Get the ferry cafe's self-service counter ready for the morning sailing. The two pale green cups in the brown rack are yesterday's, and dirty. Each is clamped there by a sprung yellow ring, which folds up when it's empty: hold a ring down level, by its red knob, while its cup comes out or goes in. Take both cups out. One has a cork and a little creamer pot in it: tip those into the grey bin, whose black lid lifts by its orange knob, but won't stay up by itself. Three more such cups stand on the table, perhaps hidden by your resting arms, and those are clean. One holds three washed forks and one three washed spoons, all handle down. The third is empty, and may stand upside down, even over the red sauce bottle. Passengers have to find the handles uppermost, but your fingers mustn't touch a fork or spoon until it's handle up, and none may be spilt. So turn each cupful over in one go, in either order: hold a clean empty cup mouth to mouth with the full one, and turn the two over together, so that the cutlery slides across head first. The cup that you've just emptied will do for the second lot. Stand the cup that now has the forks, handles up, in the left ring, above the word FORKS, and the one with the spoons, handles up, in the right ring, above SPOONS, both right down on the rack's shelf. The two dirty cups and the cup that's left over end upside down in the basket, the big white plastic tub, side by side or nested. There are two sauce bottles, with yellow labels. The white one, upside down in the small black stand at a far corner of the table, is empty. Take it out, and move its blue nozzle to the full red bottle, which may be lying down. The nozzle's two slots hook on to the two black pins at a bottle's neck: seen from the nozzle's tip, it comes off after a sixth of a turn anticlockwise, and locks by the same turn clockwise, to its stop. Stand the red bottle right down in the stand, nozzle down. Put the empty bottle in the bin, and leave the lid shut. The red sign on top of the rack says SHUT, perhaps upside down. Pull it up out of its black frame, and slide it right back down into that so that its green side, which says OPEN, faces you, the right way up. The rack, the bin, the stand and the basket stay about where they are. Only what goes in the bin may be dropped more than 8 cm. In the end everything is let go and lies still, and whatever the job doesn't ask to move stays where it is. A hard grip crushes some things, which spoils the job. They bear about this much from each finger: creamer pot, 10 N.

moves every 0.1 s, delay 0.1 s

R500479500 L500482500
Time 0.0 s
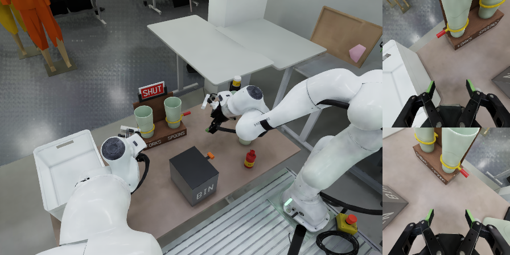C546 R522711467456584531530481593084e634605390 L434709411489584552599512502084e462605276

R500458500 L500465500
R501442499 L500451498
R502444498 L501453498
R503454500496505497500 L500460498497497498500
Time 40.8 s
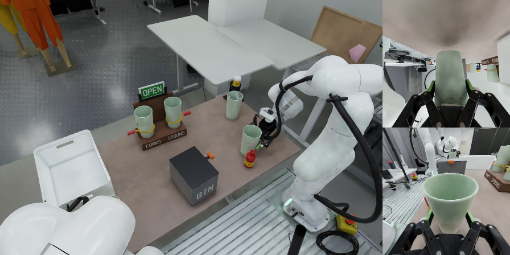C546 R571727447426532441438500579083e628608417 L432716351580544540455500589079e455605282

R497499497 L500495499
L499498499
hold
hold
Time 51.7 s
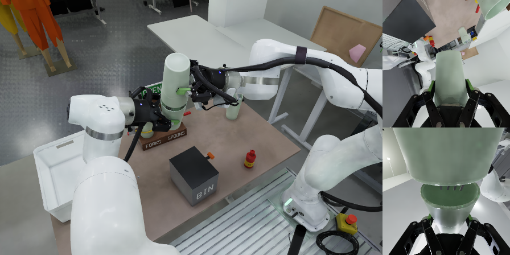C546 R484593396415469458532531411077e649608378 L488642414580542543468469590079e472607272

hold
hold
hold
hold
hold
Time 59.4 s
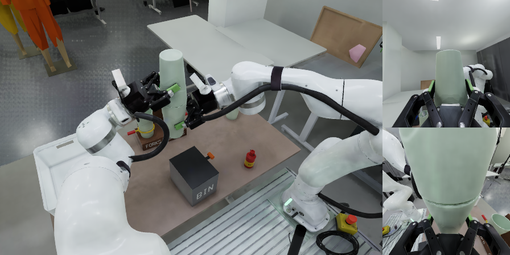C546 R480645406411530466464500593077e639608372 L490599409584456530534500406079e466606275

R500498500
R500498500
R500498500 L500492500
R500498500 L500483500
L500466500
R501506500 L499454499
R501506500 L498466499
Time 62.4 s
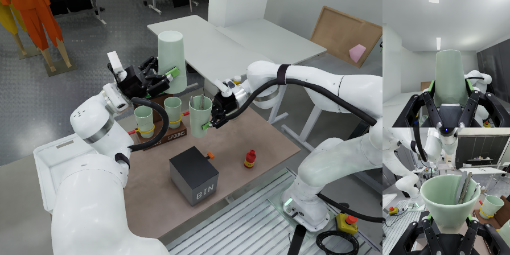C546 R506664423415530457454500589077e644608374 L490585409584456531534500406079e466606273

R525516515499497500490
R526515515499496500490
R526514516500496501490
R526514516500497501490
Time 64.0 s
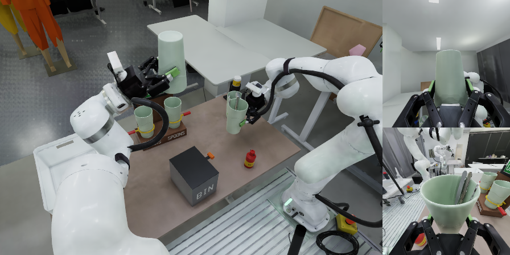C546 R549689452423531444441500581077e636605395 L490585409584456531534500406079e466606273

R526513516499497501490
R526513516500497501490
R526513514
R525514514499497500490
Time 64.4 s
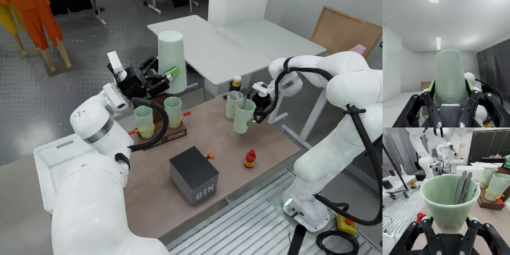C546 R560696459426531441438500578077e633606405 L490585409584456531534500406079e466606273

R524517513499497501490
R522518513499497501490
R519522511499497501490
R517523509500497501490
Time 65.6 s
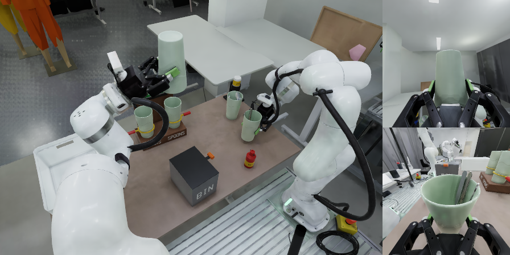C546 R574722467430531436432501574077e624614430 L490585409584456531534500406079e466606273

R499503500
R500503500
R499505500
R499505500
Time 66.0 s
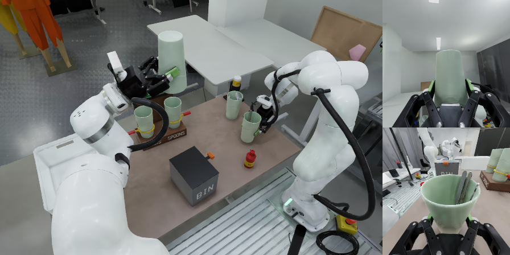C546 R574724467430532436432501574077e623615432 L490585409584456531534500406079e466606273

R499503500
hold
R499498500
R499498500
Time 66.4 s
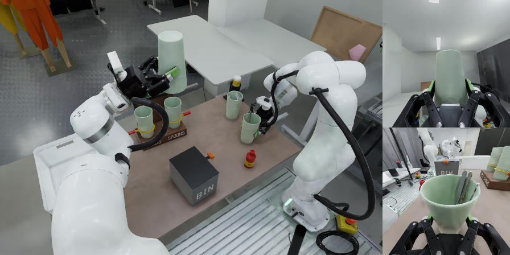C546 R574726467430531436432501574077e623615433 L490585409584456531534500406079e466606273

R499498499
R500498499
hold
hold
hold
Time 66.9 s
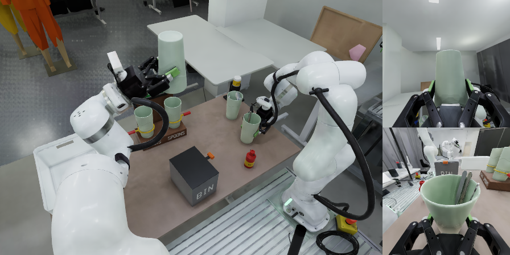C546 R573725467430531436433501574077e623615433 L490585409584456531534500406079e466606273

R500499500500500501514
R500499500500500500506
R501500500500500500506
hold
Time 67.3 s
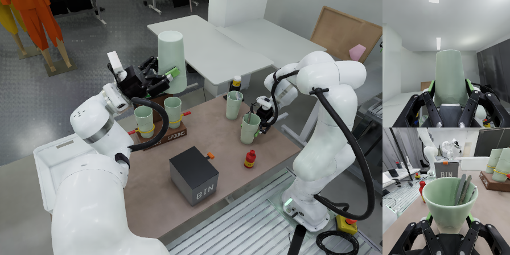C546 R573725467430530436433500574082e623615433 L490585409584456531534500406079e466606273

hold
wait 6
R510500510
R521500519
R527499525
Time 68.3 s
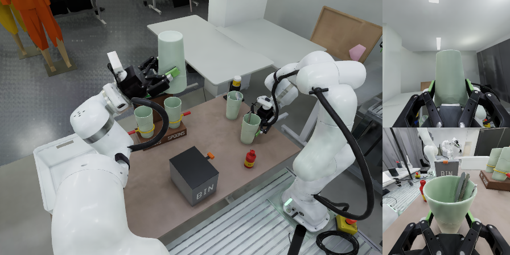C546 R578725471430531436433500574083e623617435 L490585409584456531534500406079e466606273

R526499523
R521499525499503501500
R520498527498507502500
R509498531497509503500
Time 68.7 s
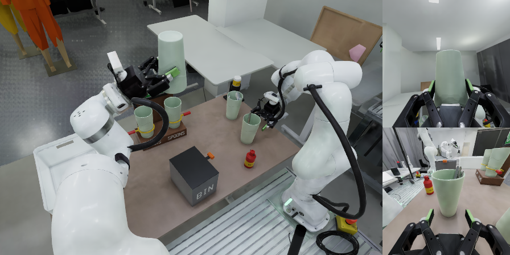C546 R588725481426529440437500578083e625621442 L490585409584456531534500406079e466606273

R497499533497509503500
R485500534497509503500e507511514
R484499532497509503500e509510512
R489498534498510503500
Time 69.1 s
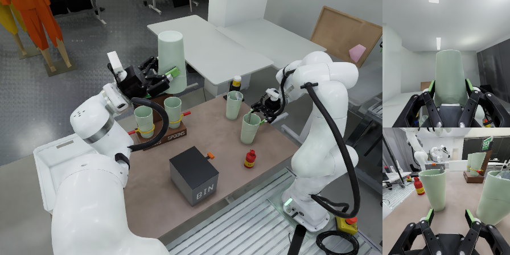C546 R585726493418524448447501584083e627625448 L490585409584456531534500406079e466606273

R489499534498510503500
R489500535498510503500
R493500535498509504500
R497498521499505502500
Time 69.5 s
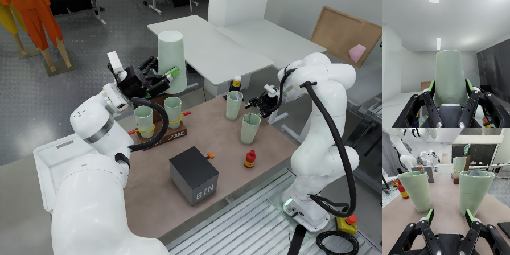C546 R581726509410519462461501592083e629629452 L490585409584456531534500406079e466606273

R495499517499504502500
R492498518499506502500
R493499522499506502500
R496500512499503502500
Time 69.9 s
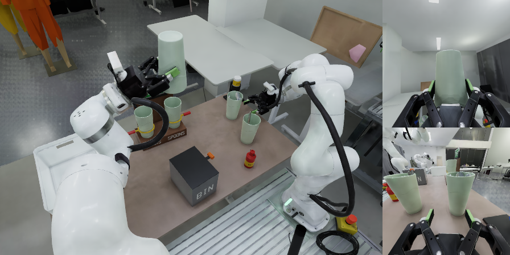C546 R579725517407516468468501595083e629632455 L490585409584456531534500406079e466606273

R493499507500503501500
R489498503500503501500
R488499502500503501500
R490499501499503501500e503497498
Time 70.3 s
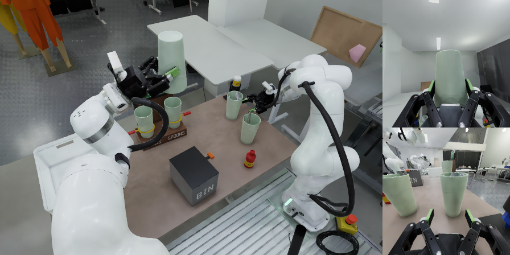C546 R576726519405514471471500596083e629633455 L490585409584456531534500406079e466606273

R493499502499503501500e504498498
R494497502
R492497502500502501500
R491499502
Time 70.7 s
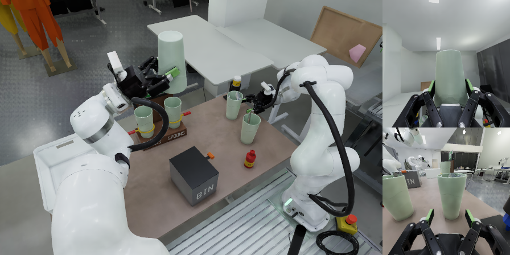C546 R574725519404513474474500596083e630632455 L490585409584456531534500406079e466606273

R495499501
R499498500
R500498500
hold
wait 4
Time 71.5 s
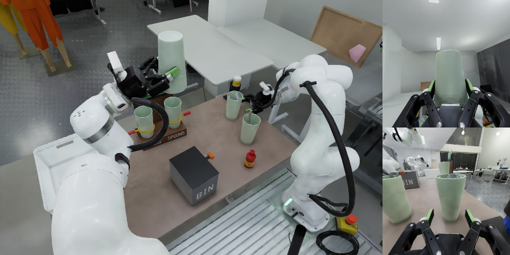C546 R572725519404513475475500597083e629632455 L490585409584456531534500406079e466606273

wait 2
R488500499500501500500
R478501498
R481502498
R487501498
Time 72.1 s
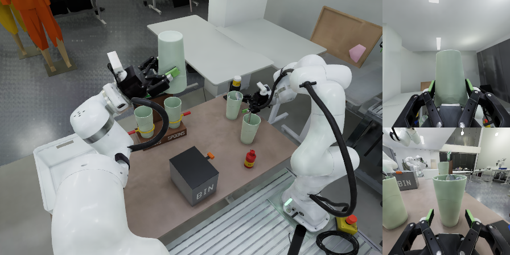C546 R565726519404513475475500597083e627631454 L490585409584456531534500406079e466606273

R490498498
R486499496
R487501497
R494500499
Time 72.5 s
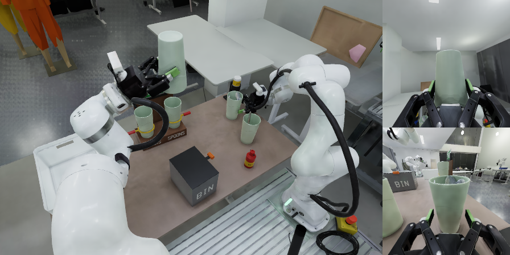C546 R561725518404513475475500597083e626630453 L490585409584456531534500406079e466606273

R497499499
R495499498
R492500498
R492501498
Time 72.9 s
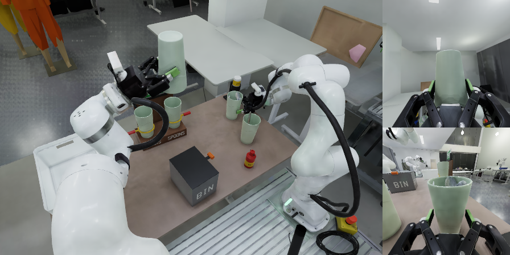C546 R559725517404513476475500597083e625630452 L490585409584456531534500406079e466606273

R493500499
R496500499
hold
hold
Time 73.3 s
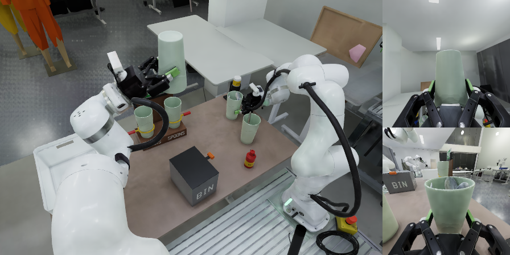C546 R557725516404513476475500597083e624630452 L490585409584456531534500406079e466606273

hold
hold
R500500500500501501460
R500500500500501501460
R500500500500500500460
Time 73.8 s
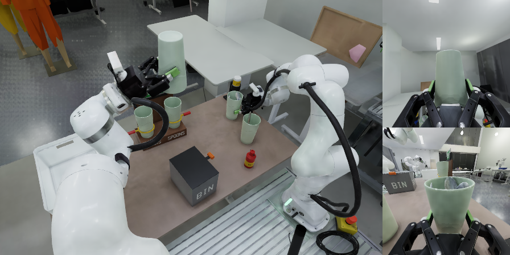C546 R557725517404512476476500597079e624630452 L490585409584456531534500406079e466606273

R500500500500499500460
R500500500500500500460
R500500500500500500460
hold
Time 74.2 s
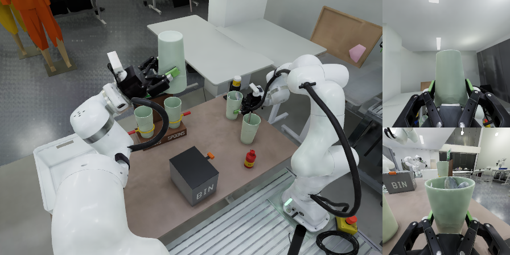C546 R557725516404512476476500597077e624629452 L490585409584456531534500406079e466606273

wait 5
R500492500
R500485500
R500474500
R501470499
R501482498
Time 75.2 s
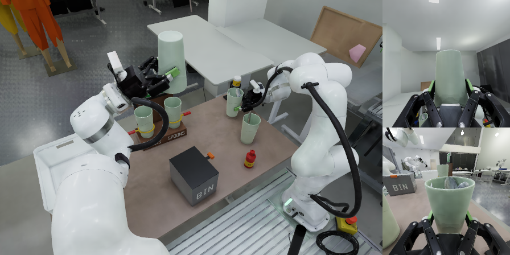C546 R557718517404512476476500597077e625627449 L490585409584456531534500406079e466606273

R500495498
R500503499
hold
R500498502
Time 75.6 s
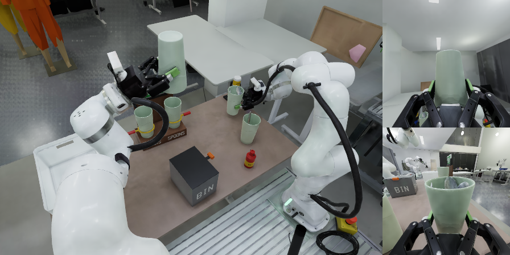C546 R557716517404513476476500597077e625625447 L490585409584456531534500406079e466606273

hold
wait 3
R494489491499501500490 L501504504499500500490
R488479482498501500490 L503509509498501500490
R487476480 L504510511
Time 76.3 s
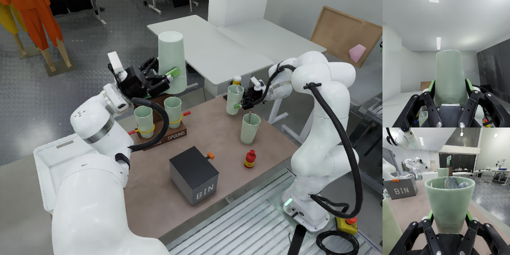C546 R554711513404511476476502597077e625622444 L491587410584456531534498406079e466606274

R488479483499501499490 L504508511498502500490
R488480482498501499490 L504507511498502499490
R488482482498501499490 L503507510498501499490
R486480481498501499490 L504509512498501499490
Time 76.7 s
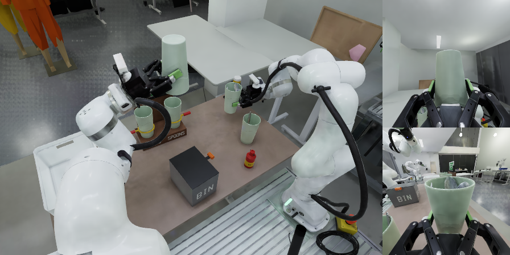C546 R550703506404512476477504597077e625616434 L492591414585457530532496405079e465605278

R486481480498501499490 L505509513498502500490
R489486483 L504507512
R488485483499501499490 L503507513498501500490
R486484480498501500490 L505509513497502499490
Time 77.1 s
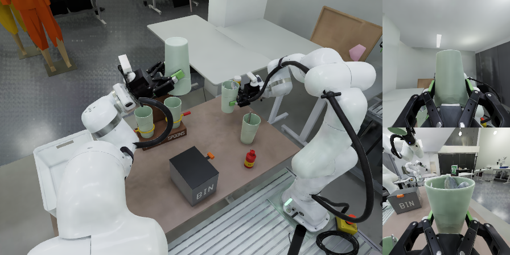C546 R545695499403512477477506597077e626611424 L493594419585457530530493405079e463605283

R490490485 L505507510
R489489485499502498490 L504507512499501499490
R487487482497502499490 L503507513498501499490
R481485473 L506510518497502499490
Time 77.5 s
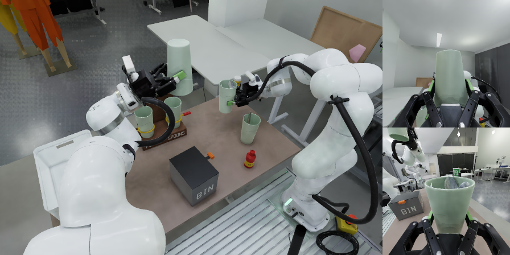C546 R539689490403511478479510597077e627608414 L495599424585457529527489404079e461605289

R482486473498501499490 L506509520497502499490
R483489475497501499490 L506507519497502500490
R482490474498501499490 L506508519497502500490
R481491473498502498490 L506508520497502499490
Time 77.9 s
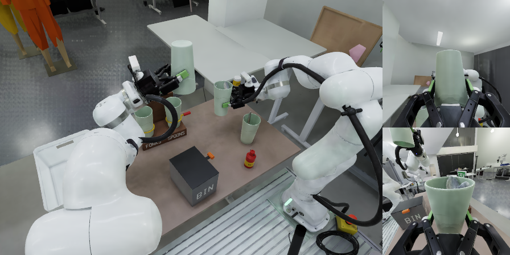C546 R531683479403511478479513597077e629606403 L498603431586458529524484404079e459606296

R482492472498502498490 L506509520497502499490
R482494472498502499490 L507507519497502499490
R481495473498501499490 L506507519497502500490
R481496473497502499490 L506508519497503500490
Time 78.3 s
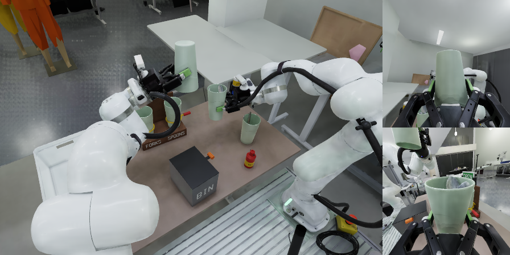C546 R523680467403512479481517597077e631605392 L500606439586458528521480404079e457608304

R481496473497502499490 L506509519497503500490
R481497472498502499490 L507510519497502499490
R481497472498501499490 L507511518497502499490
R481496473497501499490 L506513515497502499490
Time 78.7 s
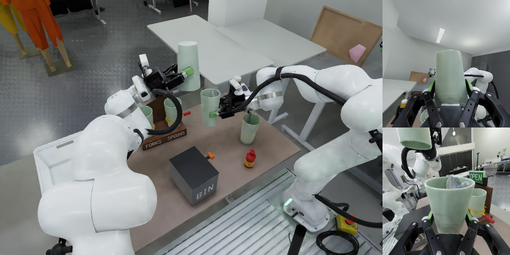C546 R516679456403512480483521596077e633605385 L502610445587458527518476405079e455610311

R481496473497502499490 L505516513497502500490
R481496473498502499490 L505519507497502500490
R480497472498502499490 L505519504497502500490
R489498485 L503511501
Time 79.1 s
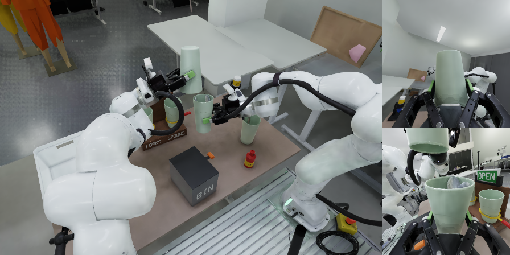C546 R506677442403512481484526595077e636606379 L504619449587458526515471406079e454612316

R491499487499501499490 L501509499499501500490
R490497486498501499490 L501510497499501499490
R487497481 L501514497498501499490
R493498491499501499490 L500508498
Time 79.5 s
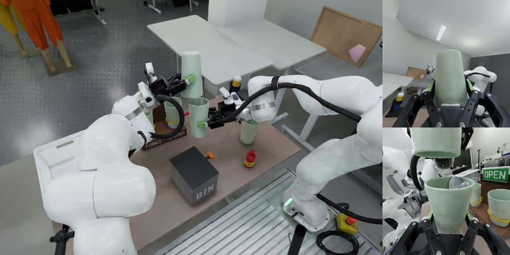C546 R503676437403512481485528595077e637607377 L505622449587458526513469406079e453613317

R495499495e503500502 L500504499
R494500494 L501504498
R492499491500501500490 L501506498
R494499495 L501505498
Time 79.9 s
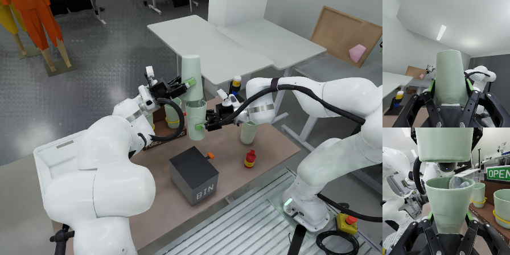C546 R500675433402512482486530594077e638607376 L505625448587458526513468406079e453613317

R496499495500501499490 L500504499
R496499495 L500505498
R495498494499500499490 L500505498
R495499494 L501505498
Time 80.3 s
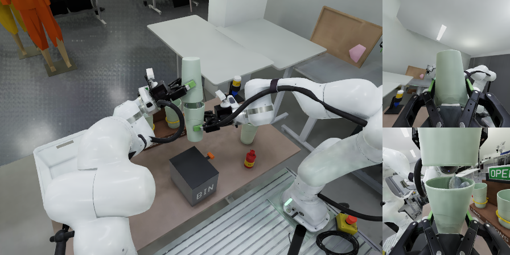C546 R498675431402512482487531594077e638607376 L505627447587458526513468406079e453613317

R497500497 L501502499
hold
hold
hold
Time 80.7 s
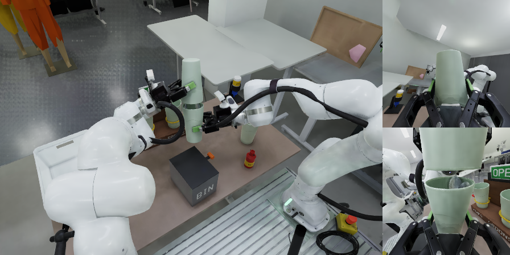C546 R498674429402512482487532594077e639607376 L505628447587458526513468406079e453613317

hold
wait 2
L499503498501500499490
L499505497501500497490
L498507496501499496490
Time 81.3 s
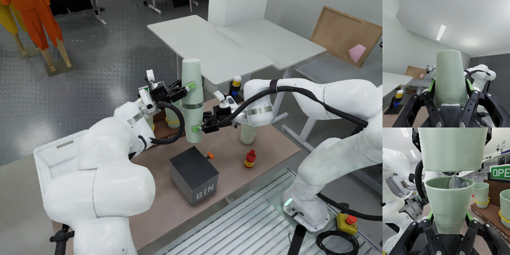C546 R498674429402512482487531594077e638607376 L505628446587457525512469406079e453613318

L498505498501499497490
L499504498
L499504499
L500506499
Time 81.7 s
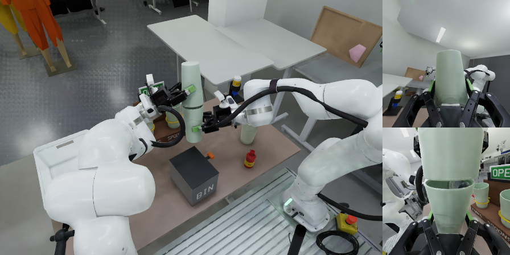C546 R497674429402512482487531594077e638607376 L505631445585455526512469406079e453613318

L500504499
hold
hold
hold
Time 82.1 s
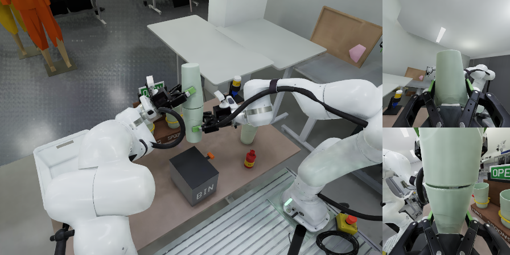C546 R497674430402512482487531594077e638607376 L505632445585455526512469406079e453613318

R501499497495500500490 L499501504495500499490
R501498494491500499490 L498502507490500499490
R502496489487500498490 L498504510487499498490
R503493488485500498490 L499504510485499498490
R504491487484500498490 L499507512483499497490
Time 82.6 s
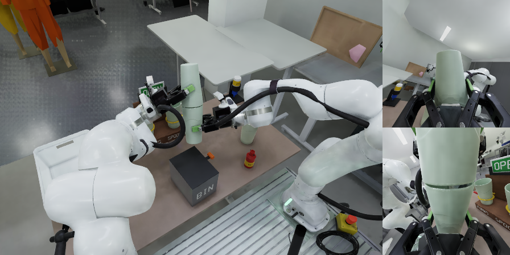C546 R497674427403512480488546588077e640608375 L504633448584457532511455411079e453613317

R504491487482500497490 L499507512482500497490
R504490488481500497490 L499508511481500497490
R504489488482500497490 L499509511481499498490
R504489489482500497490 L499509510481499498490
